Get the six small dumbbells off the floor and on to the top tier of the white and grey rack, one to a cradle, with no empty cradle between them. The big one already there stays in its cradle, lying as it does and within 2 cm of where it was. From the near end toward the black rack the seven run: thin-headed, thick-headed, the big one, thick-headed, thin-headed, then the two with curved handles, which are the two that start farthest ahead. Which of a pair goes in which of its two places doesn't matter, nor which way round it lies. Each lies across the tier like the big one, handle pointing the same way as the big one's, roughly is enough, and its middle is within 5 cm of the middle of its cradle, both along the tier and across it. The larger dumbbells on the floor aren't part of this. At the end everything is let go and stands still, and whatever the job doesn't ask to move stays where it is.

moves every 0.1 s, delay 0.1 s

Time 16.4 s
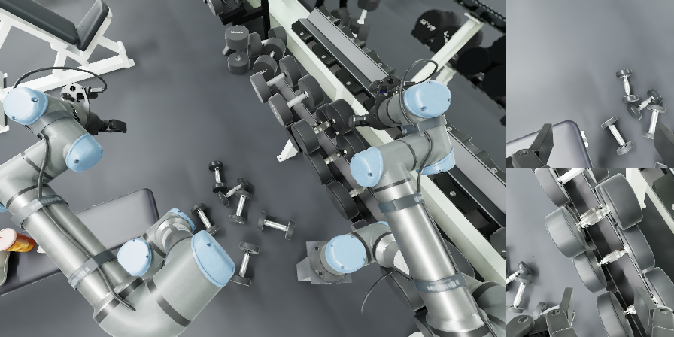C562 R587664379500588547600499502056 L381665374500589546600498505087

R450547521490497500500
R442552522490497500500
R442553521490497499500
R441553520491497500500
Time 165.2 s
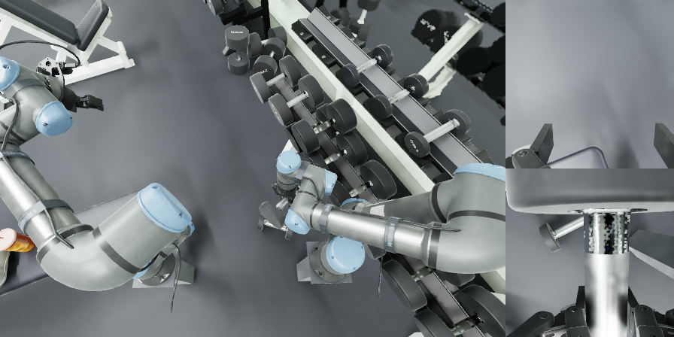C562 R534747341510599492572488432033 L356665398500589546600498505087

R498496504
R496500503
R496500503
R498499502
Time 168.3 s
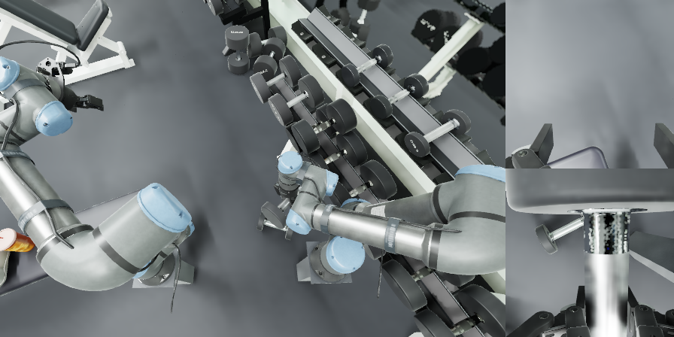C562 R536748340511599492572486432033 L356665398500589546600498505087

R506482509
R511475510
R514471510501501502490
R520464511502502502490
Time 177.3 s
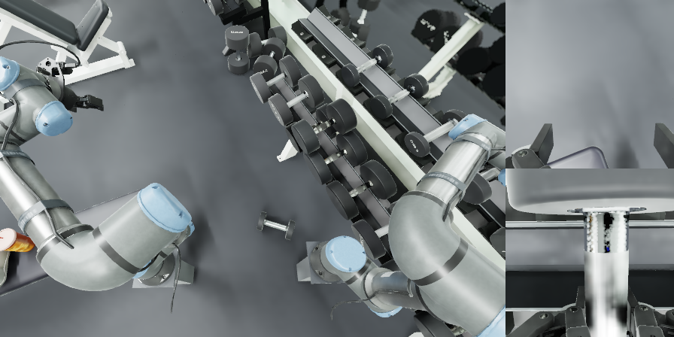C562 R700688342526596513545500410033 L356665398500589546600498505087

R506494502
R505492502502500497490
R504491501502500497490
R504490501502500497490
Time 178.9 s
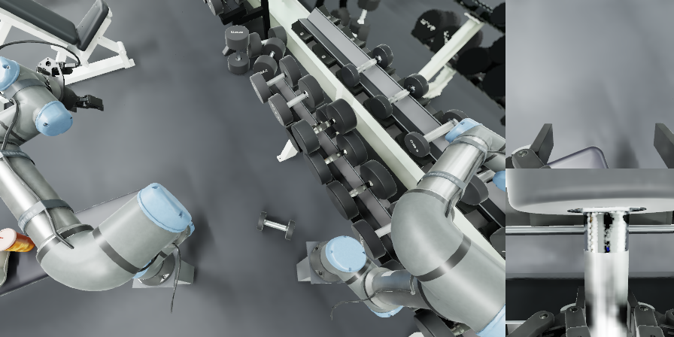C562 R702693343527595513544500410033 L356665398500589546600498505087

R507500504502500497490
R506499504502500498490
R505496503
R505494502
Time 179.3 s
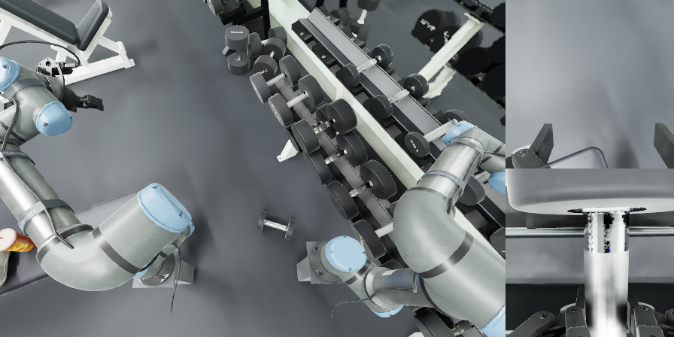C562 R703696344527595513544500410033 L356665398500589546600498505087

R505492502502501497523
R504492502502501497523
R504492502502500497523
R500500500500500500516
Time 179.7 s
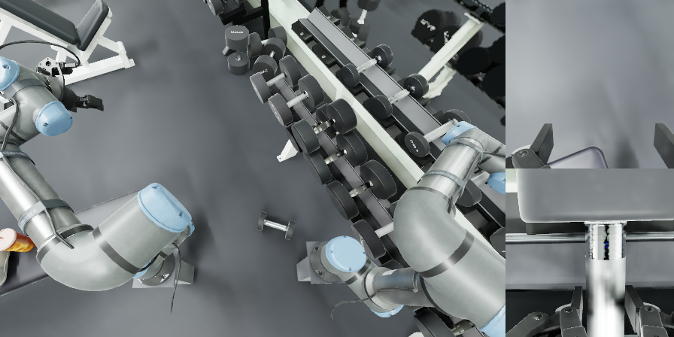C562 R704696345529595514544500410046 L356665398500589546600498505087

R500500500
hold
hold
hold
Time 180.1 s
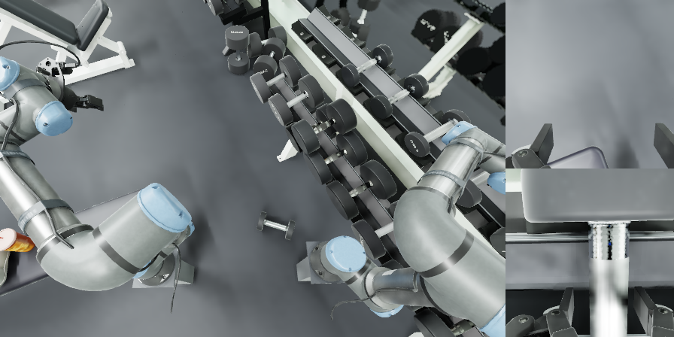C562 R704696345528595514544500410056 L356665398500589546600498505087

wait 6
R498492499
R496486498
R491469496
R487458494
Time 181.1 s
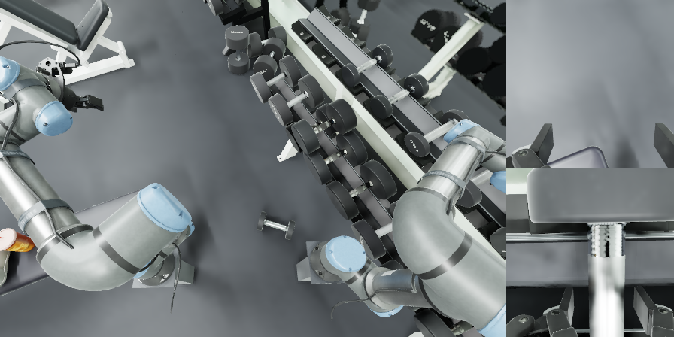C562 R703692344529595514544500410056 L356665398500589546600498505087

R470448496499496500500
R455448500497491500500
R435463507495484501500
R427479510493481502500
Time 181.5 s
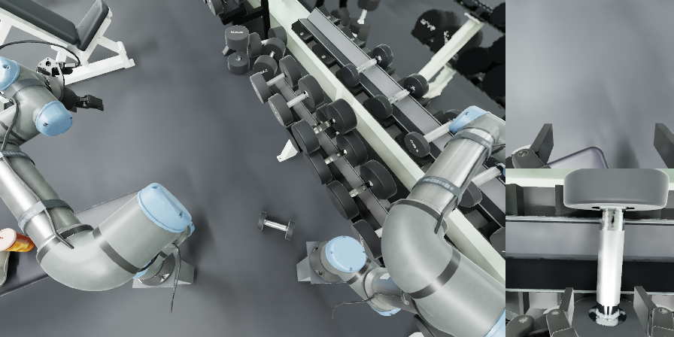C562 R691675343527595514549498413056 L356665398500589546600498505087

R421502512493479503500
R421513511493479504500
R423525511493479504500
R424530511493479504500
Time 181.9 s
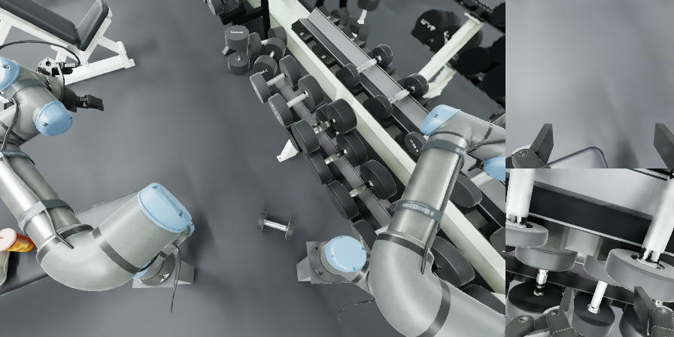C562 R664675347521597512570494429056 L356665398500589546600498505087

R426535510494479504500
R427537509495480504500
R428540508495480504500
R429542508495480503500
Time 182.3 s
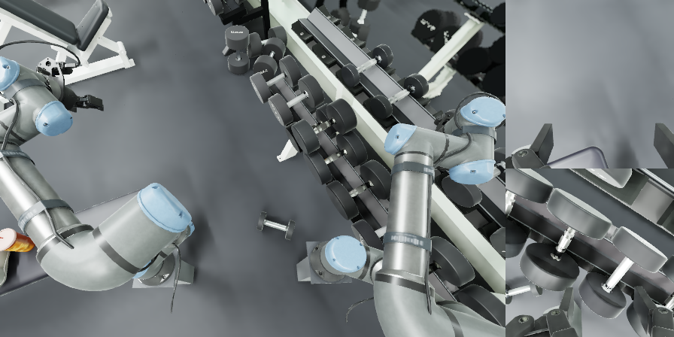C562 R637687350513599509586493450056 L356665398500589546600498505087

R430543507495479503500
R430543507495479504500
R430543507495479504500
R430544507495479503500
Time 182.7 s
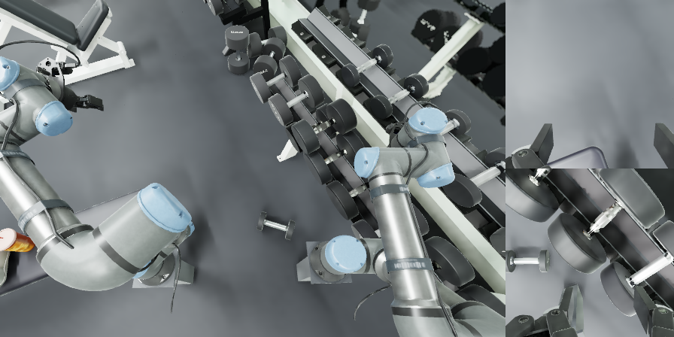C562 R612702353507600505596494474056 L356665398500589546600498505087

R431545506496479503500
R432546505496479503500
R434549504496479503500
R436552504495478502500
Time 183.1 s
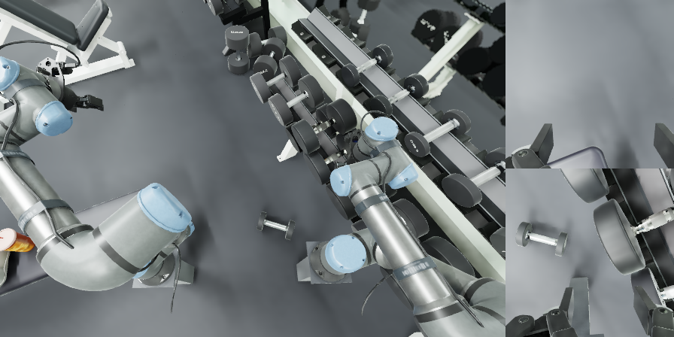C562 R587718355503600502600497500056 L356665398500589546600498505087

R440557504495478501500
R443559504496478501500
R448563503496479500500
R452565503496479500500
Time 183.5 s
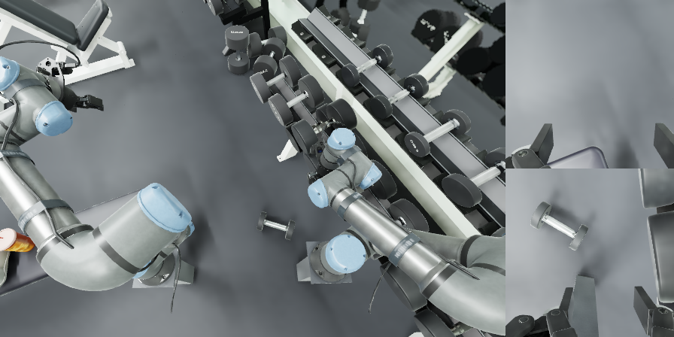C562 R566738357501600497596500527056 L356665398500589546600498505087

R457569503496479500500
R461570504497479500500
R466572503497479500500
R469573502498480500500
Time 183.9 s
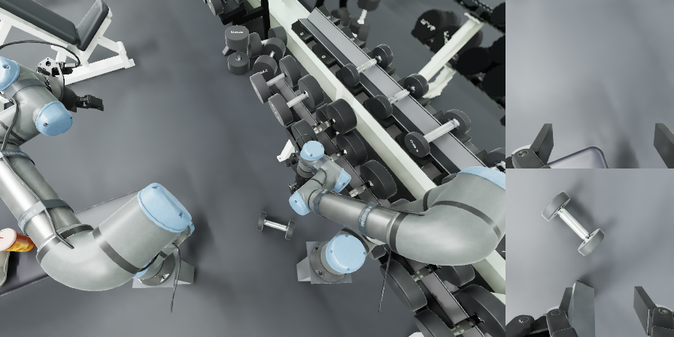C562 R550762359502600493586501551056 L356665398500589546600498505087

R472575501498480500500
R474574500498480500500
R477575499498480500500
R478575498499481500500
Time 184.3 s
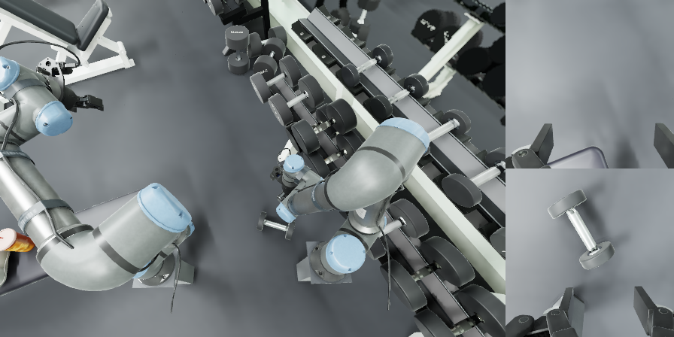C562 R540788359504600492571503571056 L356665398500589546600498505087

R481576494500482501500
R483576492501482501500
R489576486502483502500
R493575483503483503500
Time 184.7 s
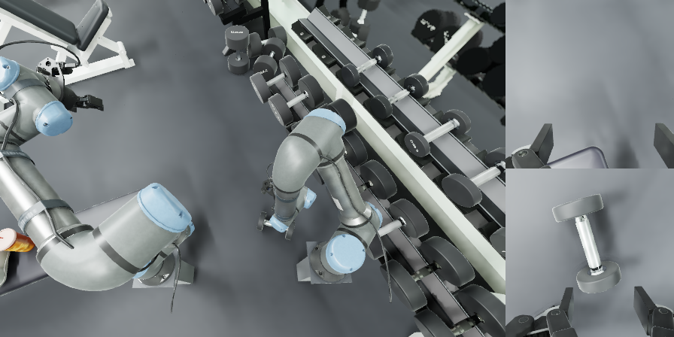C562 R533815358504600494553503585056 L356665398500589546600498505087

R500572480503486503500
R502569481503487503500
R505562483503491502500
R506557486502493502500
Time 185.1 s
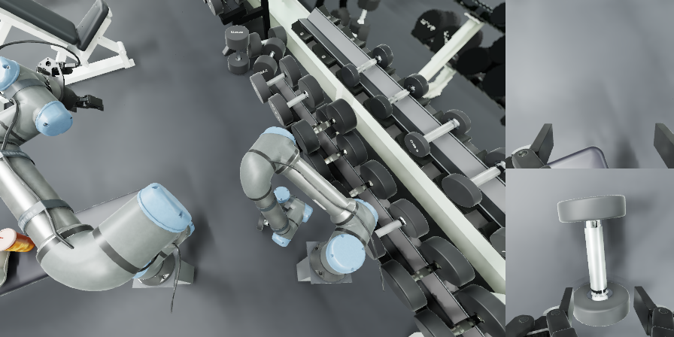C562 R532840352501600498537501593056 L356665398500589546600498505087

R506546491501497501500
R506539494501498500500
R504526496
R503519497
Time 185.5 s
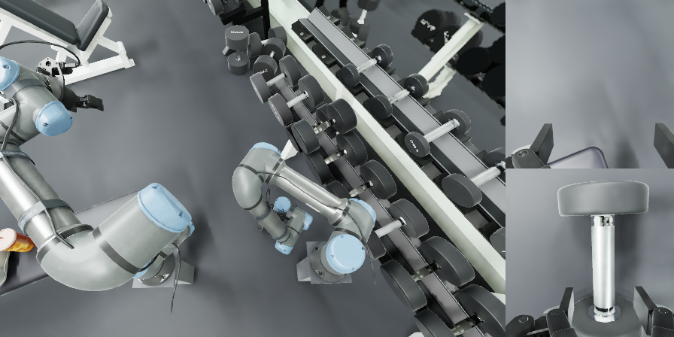C562 R534857349500600500533500595056 L356665398500589546600498505087

R501509498
R501504499
hold
hold
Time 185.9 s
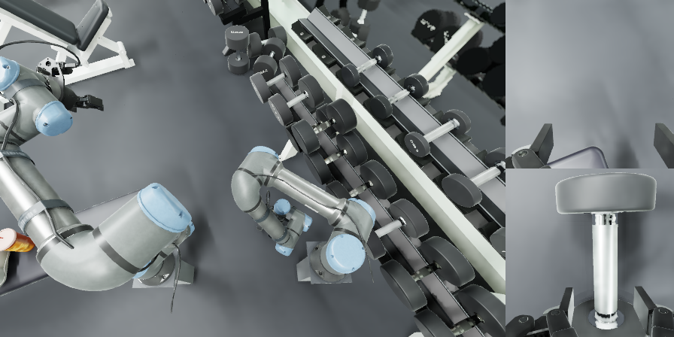C562 R534860348500600500532500595056 L356665398500589546600498505087

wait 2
R501504500
R501508501
R501516504499499500500
R502521506499498500500
R502526505
R502526504
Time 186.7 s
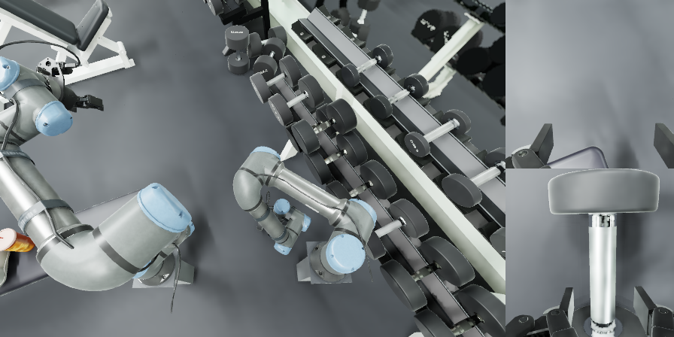C562 R534866350500600500531500595056 L356665398500589546600498505087

R501522502
R501517501
R501511499
R501508499
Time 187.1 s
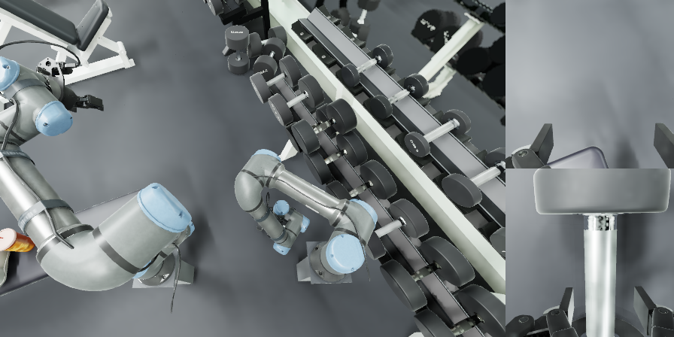C562 R534873351500600500531500595056 L356665398500589546600498505087

R501506499
R501507499
R501507499
R501507499
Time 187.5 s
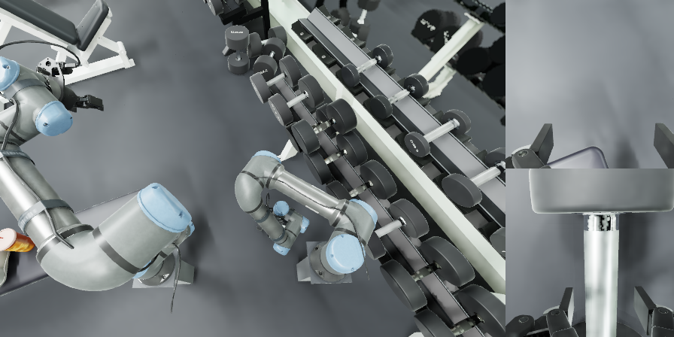C562 R534875351500600500531500595056 L356665398500589546600498505087

R500506499
R500506499
R500506499
R500506499
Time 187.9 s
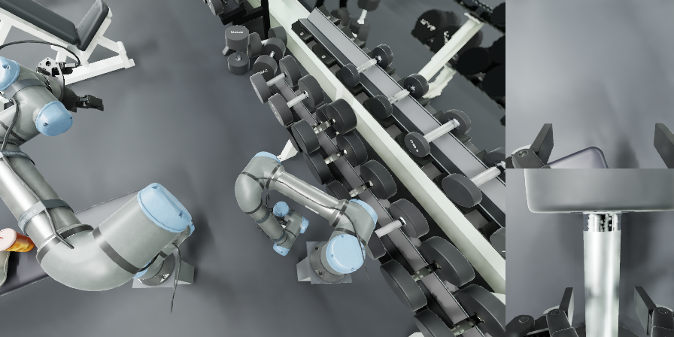C562 R535878351500600500531500595056 L356665398500589546600498505087

R500507499
R500507499
R501507499
R501506499
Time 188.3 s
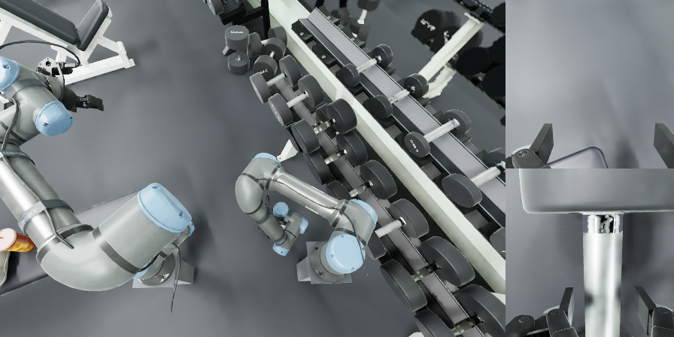C562 R534880351500600500531500595056 L356665398500589546600498505087

R501506499500499500483
R500506499500499500483
R500506499500500500484
R500506500
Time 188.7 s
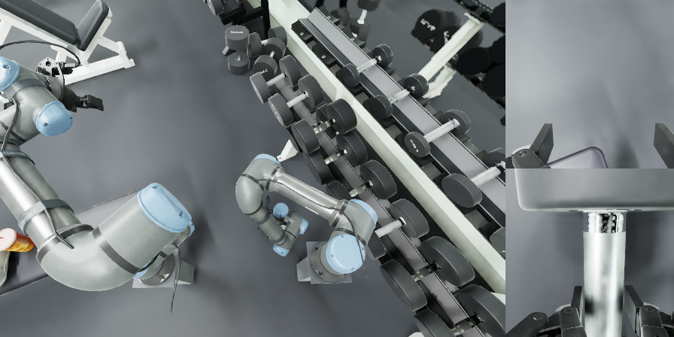C562 R535882350500600500530500595040 L356665398500589546600498505087

R500507500
R500507500
R501507499
R501506499
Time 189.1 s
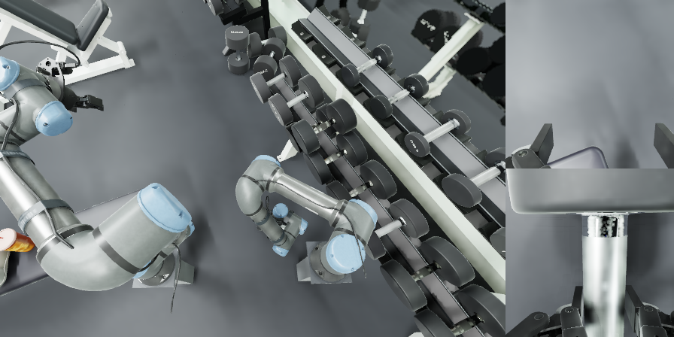C562 R534884351500600500531500595039 L356665398500589546600498505087

R501504499
hold
hold
hold
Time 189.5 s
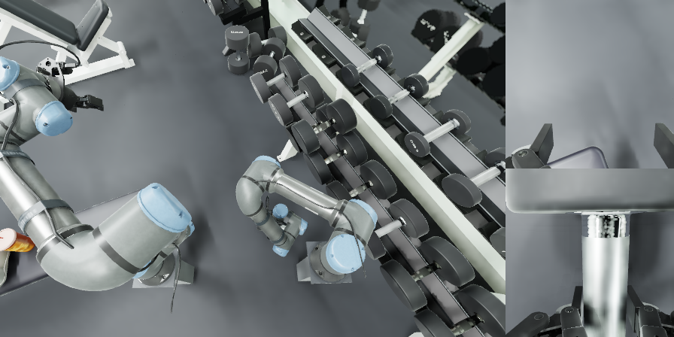C562 R534885351500600500531500595039 L356665398500589546600498505087

R501500499500500500490
R500500500500500500490
R500500500500500500491
hold
hold
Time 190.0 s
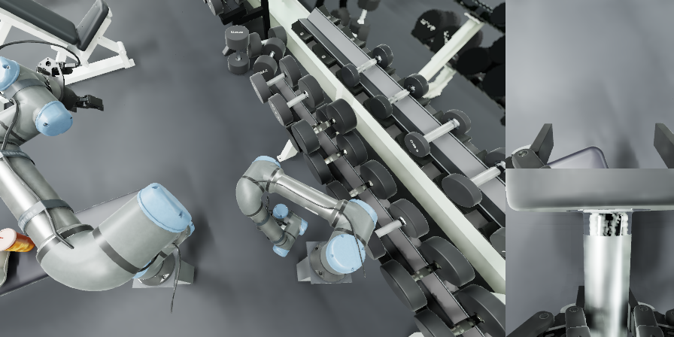C562 R535885350500600500531500595033 L356665398500589546600498505087

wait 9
R499499501500500500467
R498498502
R498498502
R498498502
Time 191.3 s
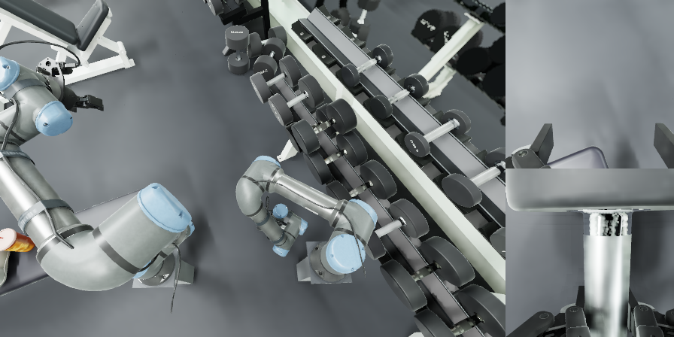C562 R535885350500600499531501595033 L356665398500589546600498505087

R498498502
R498498502
R498498502
R498498502
R498498502
R498498502
R498498502
R497498502
R497497502
R497497503
R497496503
R497495503
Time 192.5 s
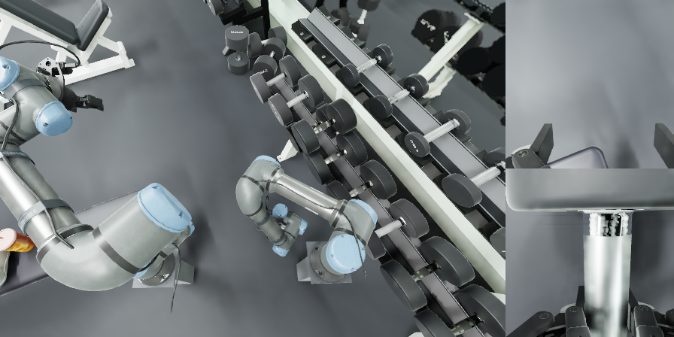C562 R535885350500600499531501595033 L356665398500589546600498505087

R497494502
R496495502
R496494503
R495494504
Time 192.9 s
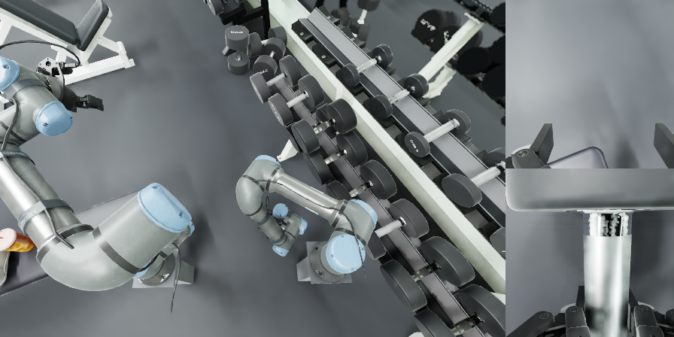C562 R535885350501600499531501595033 L356665398500589546600498505087

R495493503
R496493503
R496490503
R495487503
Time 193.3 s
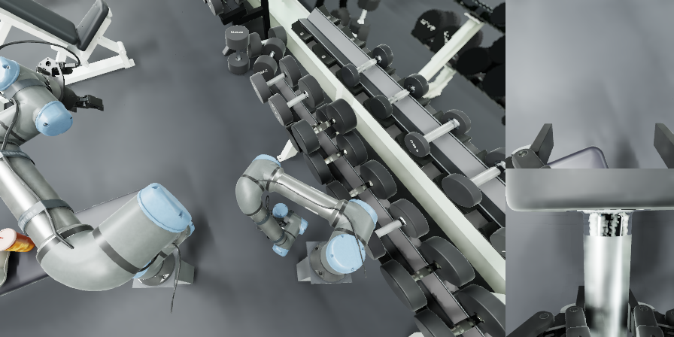C562 R535883350501600499531501595033 L356665398500589546600498505087

R496481503
R496476503
R495469504
R495465503
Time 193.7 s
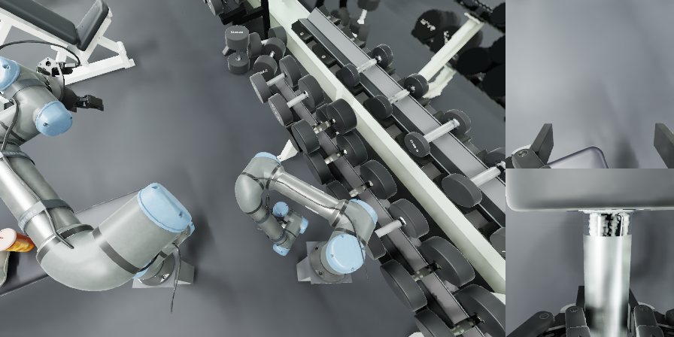C562 R535878350501600499531501595033 L356665398500589546600498505087

R495458503
R496454503
R493447506
R492443508
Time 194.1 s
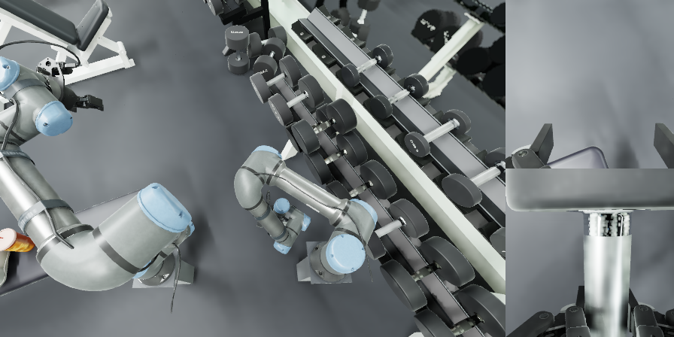C562 R535864350501600499531501595033 L356665398500589546600498505087

R491438511500501500490
R491437513499502500490
R493437513498504500490
R494436513498504500490
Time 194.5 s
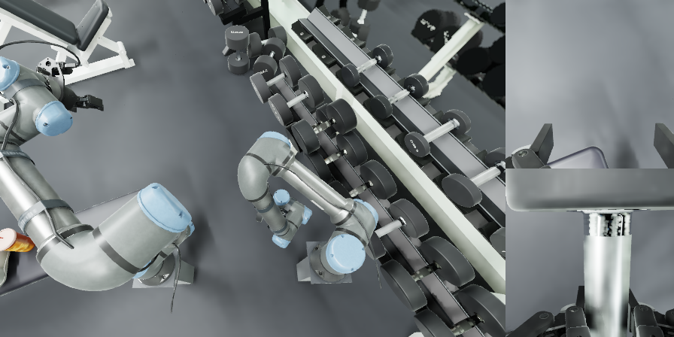C562 R533843353502600498532502595033 L356665398500589546600498505087

R498436512498504500490
R498436512498504500490
R501437510498504501490
R501436509498505501490
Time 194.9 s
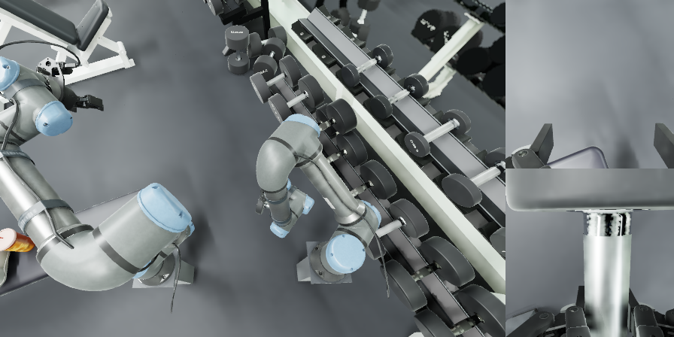C562 R533821357503600494537505593033 L356665398500589546600498505087

R504436508499505501490
R504436507499505501490
R505437506499505502490
R506436505499505502490
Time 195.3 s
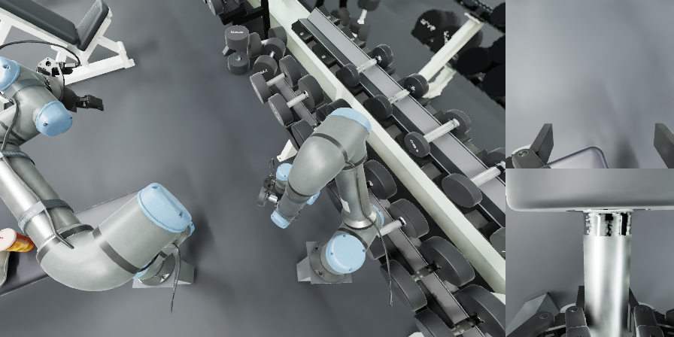C562 R535797359503600490543507590033 L356665398500589546600498505087

R507436505500505503490
R508436504501505503490
R509437504502505503490
R511437503502505503490
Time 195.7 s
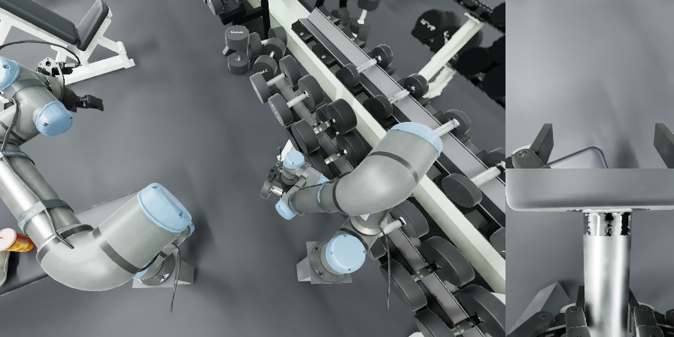C562 R539778359501599489548509587033 L356665398500589546600498505087

R512437503502505503490
R514437503502505504490
R516437502502505504490
R518437502503505504490
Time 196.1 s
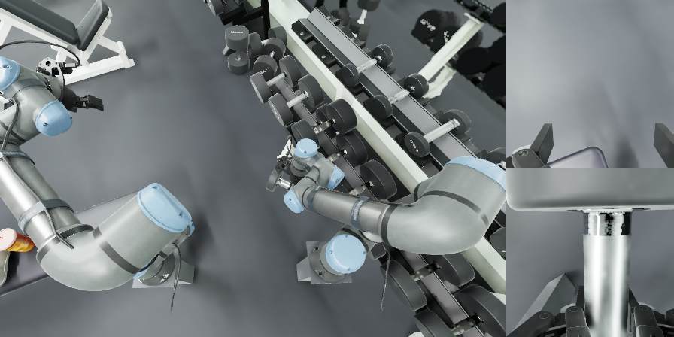C562 R545757358498599490553509584033 L356665398500589546600498505087

R521438500503505503490
R523439499503505503490
R527441498503505503490
R529442498503506503490
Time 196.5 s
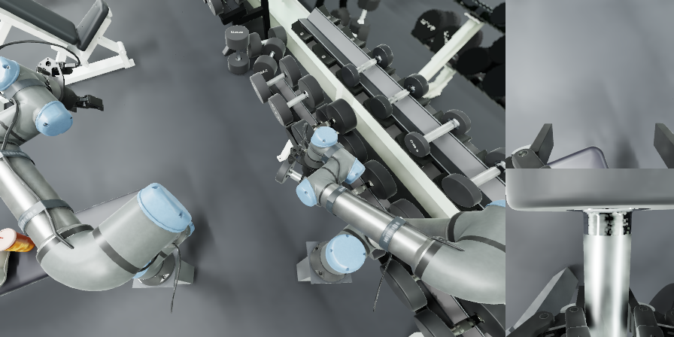C562 R554736357495600492558509581033 L356665398500589546600498505087

R532445496504507503490
R533447496504507503490
R531455495504507502490
R528461496503506502490
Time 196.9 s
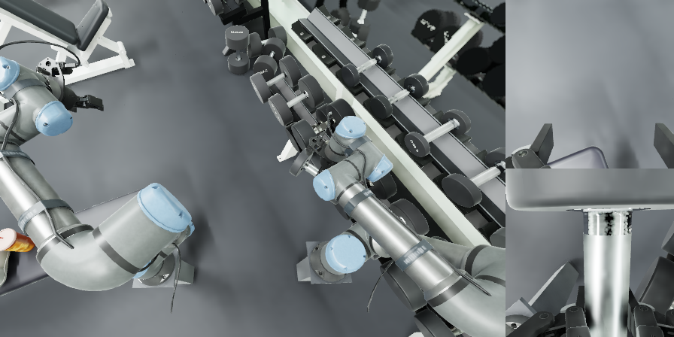C562 R566719355493600495564509576033 L356665398500589546600498505087

R520473497503505501490
R515480499503503501490
R505490501
R502495502
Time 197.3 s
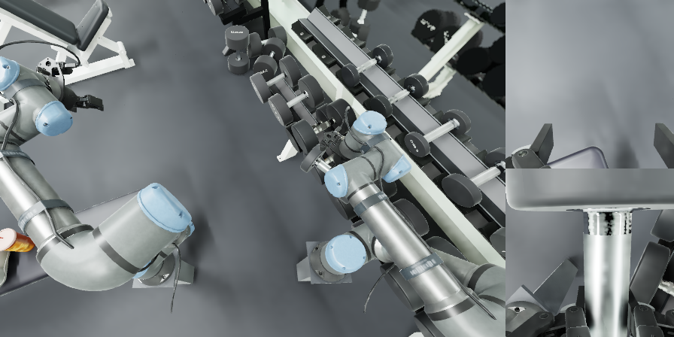C562 R573711353492600497568508573033 L356665398500589546600498505087

R498499503
R498499503
R498497503
R498497503
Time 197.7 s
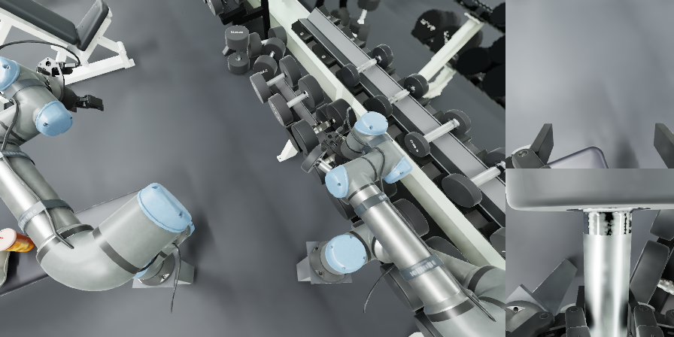C562 R574712353492600497568507572033 L356665398500589546600498505087

R498497503
R500500500500500500490
R500500500
hold
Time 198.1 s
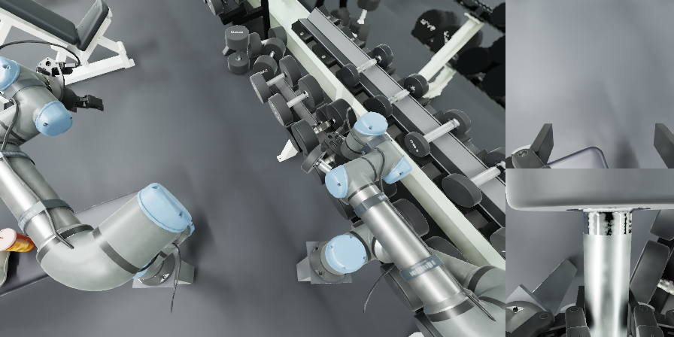C562 R574712352493600496569508572033 L356665398500589546600498505087

R499497502
R498496503
R498496503
R498496503
R499496503
R499496503
R499496503
R498496503
R498496503
R498496503
R499496503
R499496503
R499496503
R498496503
R498496503
R498496503
R499496503
R499496503
R499496503
R501494503
R503493502
R509488501
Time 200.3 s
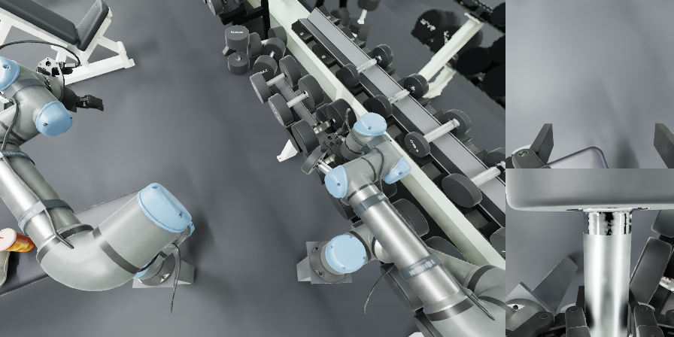C562 R575713352493600495569508572033 L356665398500589546600498505087

R512484500
R519478499502502501490
R523476497502503501490
R530471494502505501490
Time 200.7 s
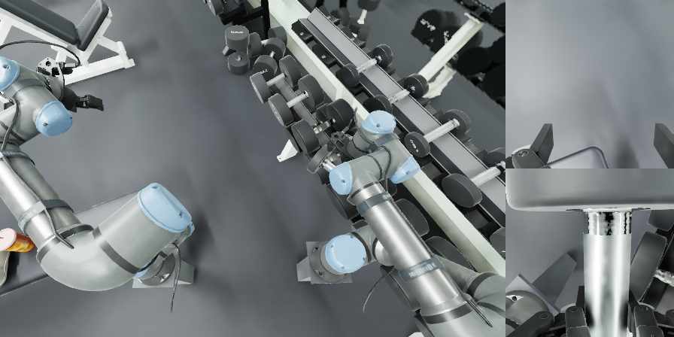C562 R580709351493600495569508572033 L356665398500589546600498505087

R533469491502506500490
R538466487502509500490
R542464485502511500490
R544462482502513500490
